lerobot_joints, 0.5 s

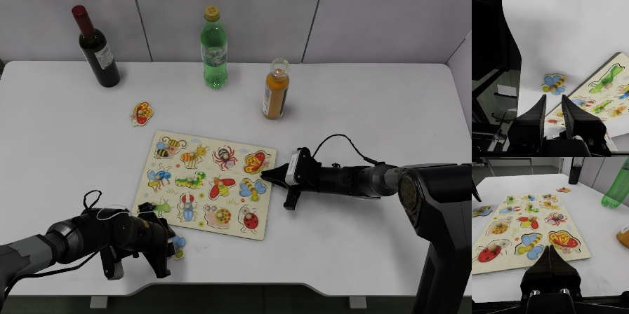R joints 8 130 -53 -78 -54 20, 362 -78 17, 24 85 -46, 96 -27 0, 0. L joints -35 89 -31 -30 23 -115, 197 126 43, 11 -32 -94, 94 34 0, 27. Camera 9 -3 847, 44 0 -90, 1 -100 1
{"right_j1.pos": 7.6, "right_j2.pos": 129.7, "right_j3.pos": -52.9, "right_j4.pos": -77.7, "right_j5.pos": -54.4, "right_j6.pos": 19.9, "right_grip.pos": 0, "left_j1.pos": -34.9, "left_j2.pos": 89.1, "left_j3.pos": -31.0, "left_j4.pos": -30.2, "left_j5.pos": 22.6, "left_j6.pos": -115.4, "left_grip.pos": 27}

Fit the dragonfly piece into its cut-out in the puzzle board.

{"right_j1.pos": 7.6, "right_j2.pos": 130.0, "right_j3.pos": -52.5, "right_j4.pos": -77.9, "right_j5.pos": -53.1, "right_j6.pos": 19.8, "right_grip.pos": 0, "left_j1.pos": -34.9, "left_j2.pos": 95.3, "left_j3.pos": -28.3, "left_j4.pos": -45.7, "left_j5.pos": 15.7, "left_j6.pos": -99.0, "left_grip.pos": 28}
